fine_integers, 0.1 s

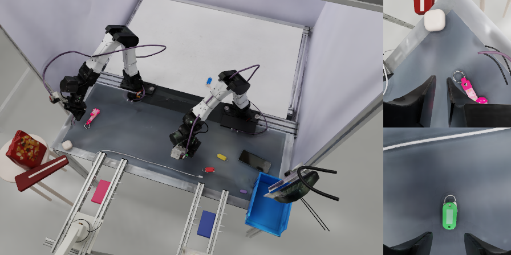R -291 -101 47, -24 4 -97, 17 98 0, 43. L -333 477 122, -67 31 -68, 63 71 -30, 15. Camera -797 -288 1351, 42 14 -89, 30 -95 -1
-29057,-10096,4737,-2532,-28818,-283,4304,-33330,47737,12226,-9568,-21096,-39,1474

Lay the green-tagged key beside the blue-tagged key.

-30242,-10048,3827,-2568,-28832,-275,4371,-33331,47738,12229,-9567,-21095,-40,1598
